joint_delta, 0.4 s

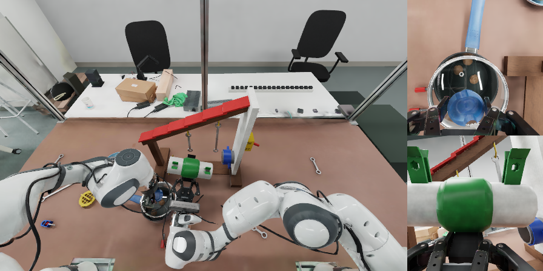R joints 42 64 46 -95 -136 60 145, 406 79 206, 98 -10 16, -7 -98 -21, 41. L joints -29 -9 -14 -148 -5 139 -128, 318 229 173, 0 0 -100, 100 -2 0, 60. Camera 69 1 930, 63 0 -78, 0 -100 0

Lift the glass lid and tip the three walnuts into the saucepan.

R481504518482475502502461 L500492496490494504490460
